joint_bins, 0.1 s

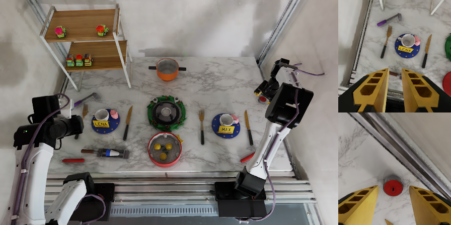R joints -23 138 115 -58 4 22, 454 -522 27, 11 -13 -99, -73 -68 1, 55. L joints 11 49 51 -59 -1 0, 220 342 200, 55 10 -83, 18 -98 0, 21. Camera -109 -6 850, 50 -1 -86, -1 -100 1

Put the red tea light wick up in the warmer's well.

128 128 128 128 128 128 153 128 128 128 128 128 128 62
